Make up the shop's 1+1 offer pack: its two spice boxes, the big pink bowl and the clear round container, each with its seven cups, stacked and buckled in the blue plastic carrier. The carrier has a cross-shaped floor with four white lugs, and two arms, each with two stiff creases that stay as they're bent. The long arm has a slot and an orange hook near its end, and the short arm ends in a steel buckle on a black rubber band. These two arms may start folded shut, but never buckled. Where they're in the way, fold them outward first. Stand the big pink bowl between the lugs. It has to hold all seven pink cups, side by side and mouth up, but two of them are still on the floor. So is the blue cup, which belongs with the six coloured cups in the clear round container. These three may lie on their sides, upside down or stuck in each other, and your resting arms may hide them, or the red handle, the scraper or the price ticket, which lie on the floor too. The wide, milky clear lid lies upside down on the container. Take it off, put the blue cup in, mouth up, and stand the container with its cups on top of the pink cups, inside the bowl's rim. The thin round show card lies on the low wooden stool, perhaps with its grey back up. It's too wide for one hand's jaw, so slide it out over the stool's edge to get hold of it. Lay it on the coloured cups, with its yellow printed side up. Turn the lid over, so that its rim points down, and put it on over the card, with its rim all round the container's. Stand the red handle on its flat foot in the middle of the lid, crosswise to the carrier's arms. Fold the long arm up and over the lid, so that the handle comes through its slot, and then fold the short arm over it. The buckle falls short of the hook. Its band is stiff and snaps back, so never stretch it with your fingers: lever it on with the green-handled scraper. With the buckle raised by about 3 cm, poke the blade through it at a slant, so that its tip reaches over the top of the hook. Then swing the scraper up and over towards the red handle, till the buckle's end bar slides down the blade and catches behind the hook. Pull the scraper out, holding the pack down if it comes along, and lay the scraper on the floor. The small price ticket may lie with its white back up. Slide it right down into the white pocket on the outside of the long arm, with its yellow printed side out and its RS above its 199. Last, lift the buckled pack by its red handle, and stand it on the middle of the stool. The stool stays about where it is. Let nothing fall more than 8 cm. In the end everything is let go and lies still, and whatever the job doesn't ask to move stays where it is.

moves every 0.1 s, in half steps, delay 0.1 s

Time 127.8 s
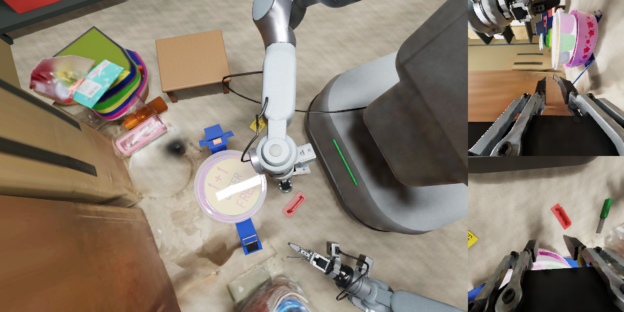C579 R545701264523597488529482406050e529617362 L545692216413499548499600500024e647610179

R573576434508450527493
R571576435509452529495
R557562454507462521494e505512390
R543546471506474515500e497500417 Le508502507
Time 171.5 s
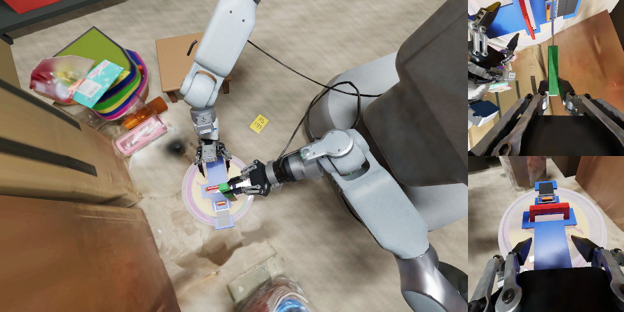C579 R485698271512572431402500483080e520592384 L495654255417552478514480403018e612630202

R501462513 L580542430543492471490
R508456530500490509500 L584568433541492466490
R522454536504480519500 L579566428536490466490e563436417
R542476543505468529500 L574574431531488462490e538438424
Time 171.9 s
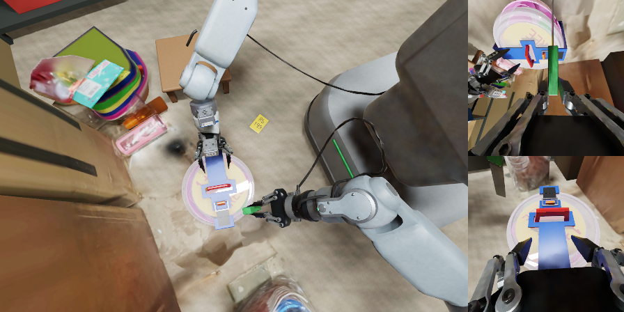C579 R486692276512573433403496478081e521588389 L513666242434575495516508402018e630623189

R551498550507460537500 L569580431524486461490
R559516556510460538500 L562590435518482458490
R559516556510458538500 L568602441514482451490e483480473
R563518559509458536500 L564604442511480450490e464482472
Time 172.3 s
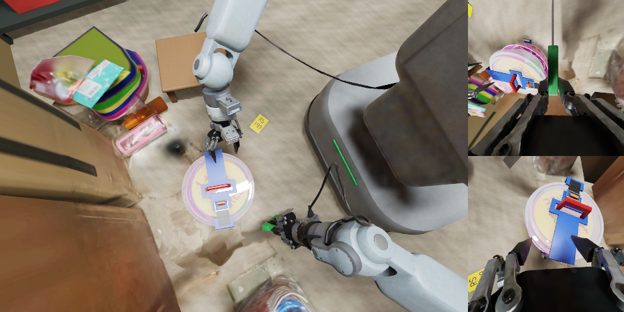C579 R495693287508580441418472451081e525580397 L529683232461592507531520407018e634615180

R560518558507458537500 L561604436507480450490
R563522559509458536495 L557610450508482449490
R562520557509460536495e533478530 L549614461510480448490e431508500
R559520556509460536495e534478529 L536616471509480451490e411510504
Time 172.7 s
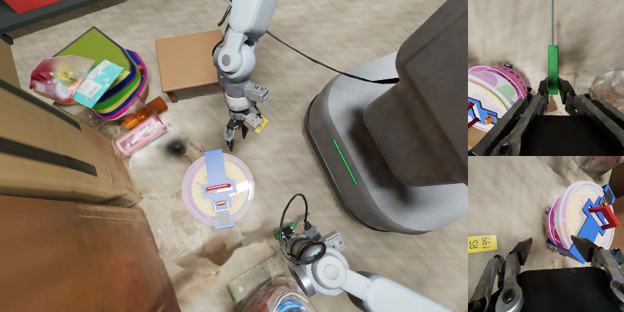C579 R505697300501586449448456426078e530574403 L542705224496599513549513414018e626615178

R556520556509462536500 L526618472506482453490
R554520555508462535500 L518596488506486462490
R557522557509462532500 L514574488504490470490e426506519
R554522559510464534500 L508538489501494486490e448486493
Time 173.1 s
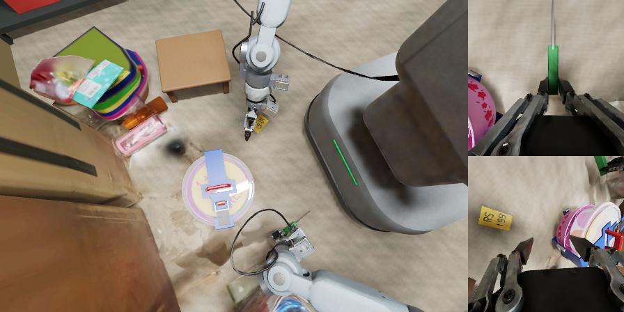C579 R514702312490588453486452413075e535569408 L547725222523595521561503421018e611619182

R556522558510464534500 L501514486
R557524557510462534500 L502502492
R556524558510462534500 Le480480481
R553526562510464534495 Le476474477
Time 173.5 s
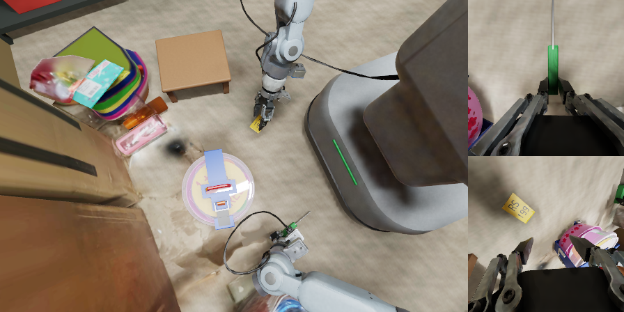C579 R523706324478587455525460412075e538567410 L548728221526594522562501422018e605617181

R550528566510464534495 L499500489
R550532568511464535500
R548532565511462535500 Le478478485
R548534565511464533500 Le473474481
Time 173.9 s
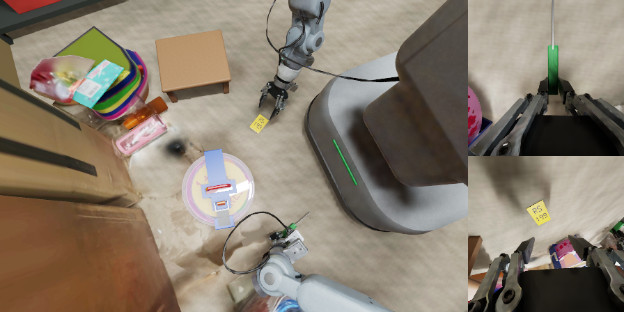C579 R532711336467582453558478422071e540569410 L548728221526594522562501422018e603614178

R542534566511464533500 L501500493
R536530553508472527500e522532502
R527524544506480519500e524526502
R512512521503492510500 Le482482487
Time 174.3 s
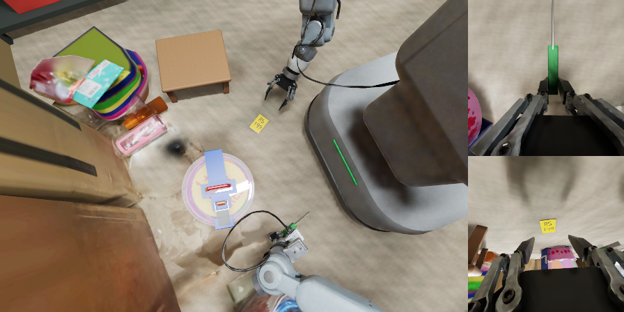C579 R539717347461577449578498438070e542574410 L548728220526594521562500421018e601612177

R502504508 Le482484489
R499498494 L500500496
R499498494
R497498495
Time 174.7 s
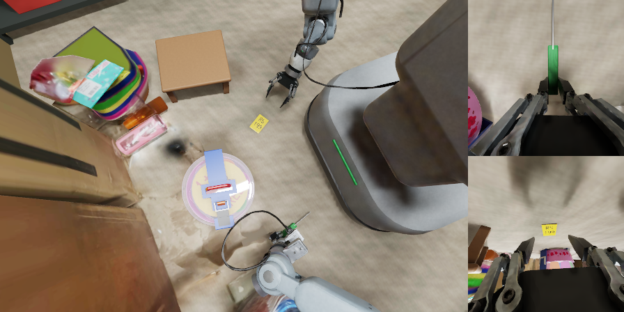C579 R540718350461577450579501439070e543576410 L548728220526594521562500421018e599610175

R497498495
R500498496
hold
hold
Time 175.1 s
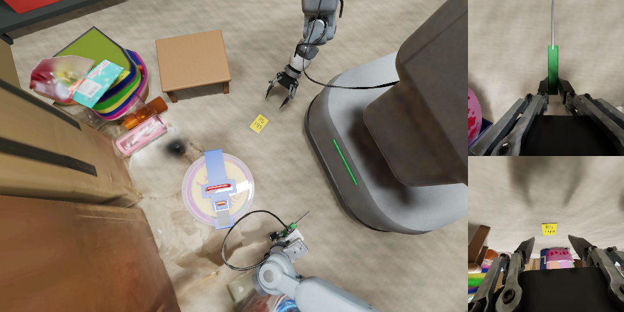C579 R540718350460576449579501439070e543576410 L548728220526594521562500422018e599610175

L499508498
L499516498
L500518500
L503512505
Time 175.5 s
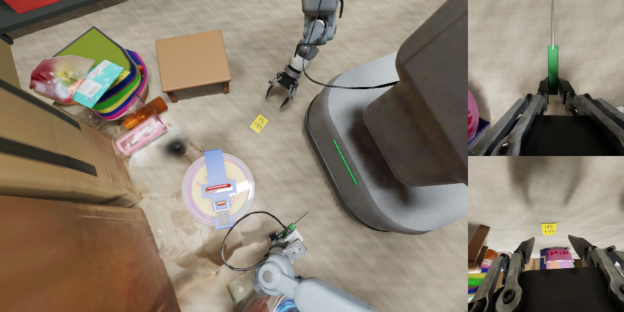C579 R540718349460576449579501439070e543576410 L547730220526594521562500422018e598610175

L505512504e483492498
L503514505e478490498
L499514498
L498512501
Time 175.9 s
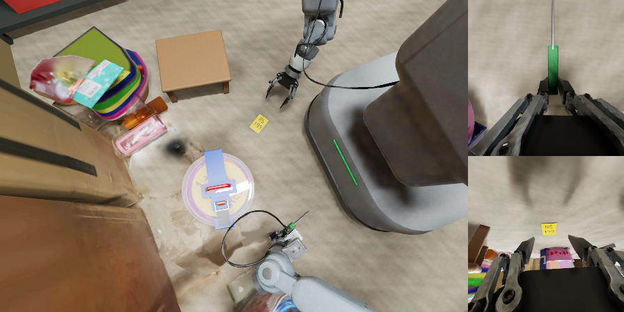C579 R540718349460576449579501439070e543576410 L548733220526594521562500422018e596609176

L501506502499502498523
L501502502499502498523
L499502503500500500519
L499500503500500500505
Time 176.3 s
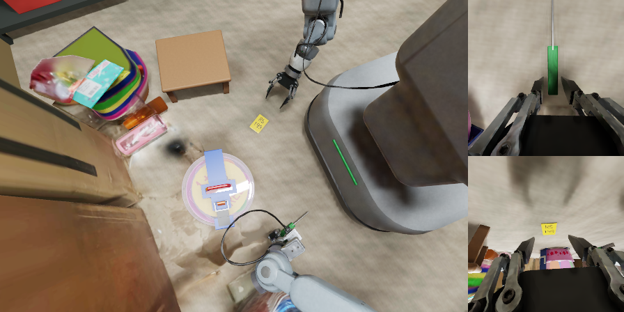C579 R540718349460576449579501439070e543576410 L548734220527594521562500422037e595610176

hold
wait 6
R486522483 L495482496
R473544467 L491464491
R460552458 L473436481499498510500
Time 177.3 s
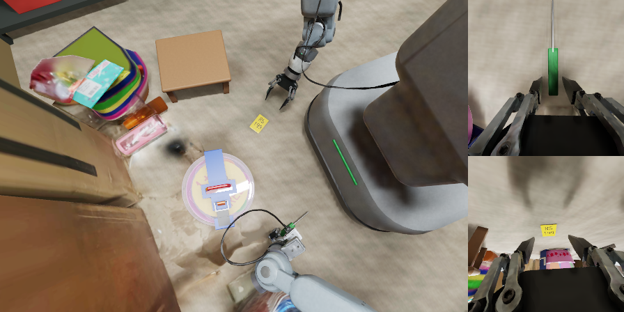C579 R539721347461577449579500439070e543579409 L548732220528594521562499421039e596608175

R459554463 L463418475496498518500
R475532480 L456404474493498532500
R488510495e515508503 L448396476489496543500e565438441
R497502506e517498509 L453392481489496545500e571438447
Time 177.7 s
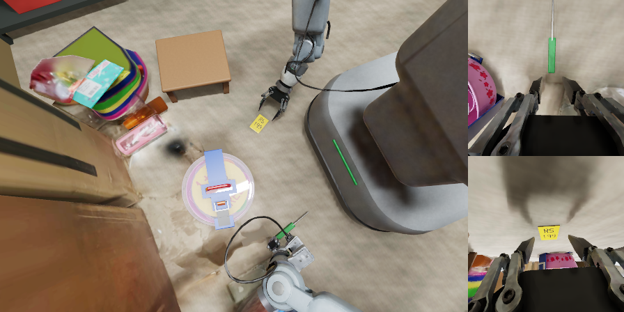C579 R534729340460576449579500439070e543587406 L540716214511598516564506424039e603600166

R498500508 L451392482489498545500
R499502507 L465416490492498534500
R498502505 L479440496495498524500
R497500504 L492472502500500512500
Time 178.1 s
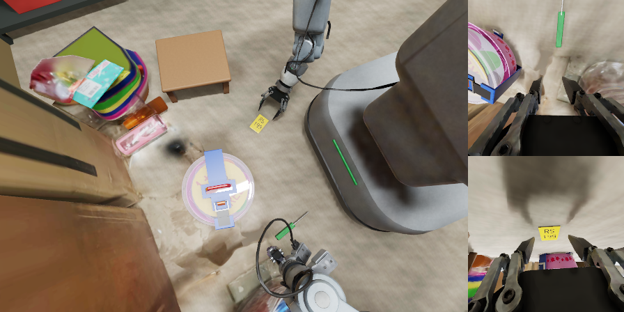C579 R534729341460576449579500439070e545586406 L531697209483598508564517425039e615590159

L498490501
L502500499
hold
hold
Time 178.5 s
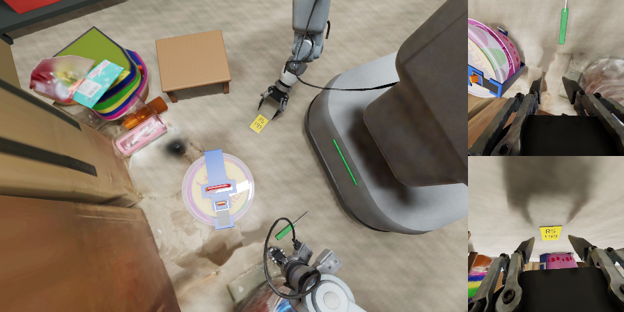C579 R533729341460576449579501439070e545587406 L530695209479598508563519425039e617589158

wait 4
R496512493
R491520489
R488520484500502500500
R486516487
R489512488
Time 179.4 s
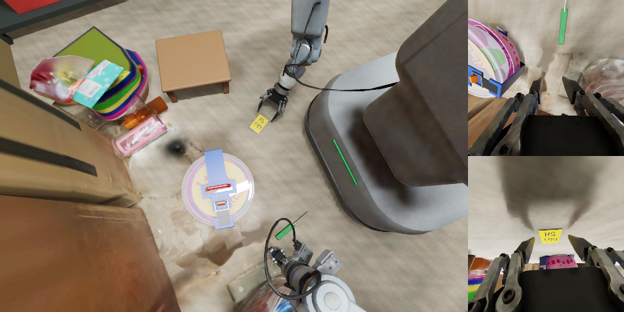C579 R532732339460577450579500438070e545589405 L530695209479598508563519425039e617589158

R491512491e513512499
R490512490e516512500
R493512492
R495510491
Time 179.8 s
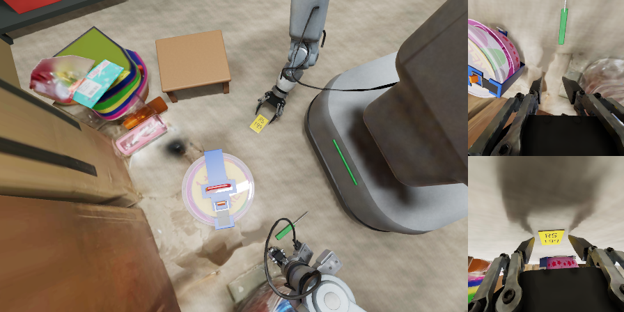C579 R531734338460577450579501438070e547591405 L530695209479598508563519425039e617589158

R499508494500500500471
R498504497500500500471
R497502499500500500480
R495502503500500500493
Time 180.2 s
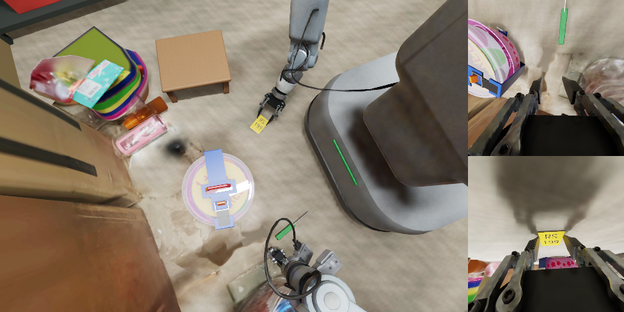C579 R531735336460576449579500439049e547592404 L530695209479598508563519425039e617589158

R495502503500500500493
R495502503500502500493
R495502503
R497502502
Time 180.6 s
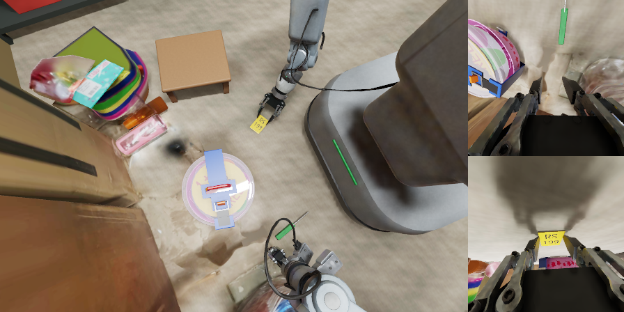C579 R531735337461576449579499438049e547592404 L530695209479598508563519425039e617589158

R498502501
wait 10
R503492510
R509482516
R514466517500504496490
R518458511497506490490
